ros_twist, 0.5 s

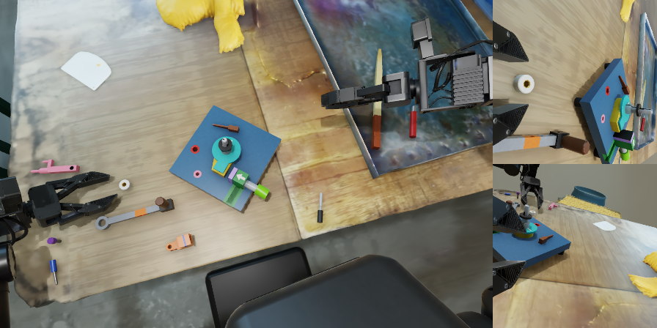R 442 -225 171, 31 82 -48, 18 -55 -82, 35. L 412 338 34, 22 -83 -51, -97 -26 0, 53. Camera 170 38 709, 31 -8 -95, -25 -97 0

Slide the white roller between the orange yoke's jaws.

right_twist: {linear: {x: 0.000, y: 0.000, z: 0.000}, angular: {x: 0.00, y: 0.00, z: 0.00}}
right_gripper: {position: 0.035}
left_twist: {linear: {x: 0.004, y: -0.018, z: -0.010}, angular: {x: 0.00, y: 0.00, z: 0.00}}
left_gripper: {position: 0.053}
